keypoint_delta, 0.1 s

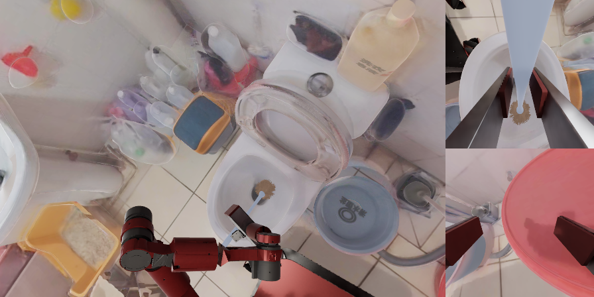R 616 1196 -492, 37 62 69, 61 40 -69, 92. L -171 972 -154, -41 91 -4, -63 -25 74, 20. Camera 1466, -23 97 11, 97 23 0

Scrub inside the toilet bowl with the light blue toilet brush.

R500500500500500500500500500 L501425459524507520499500551
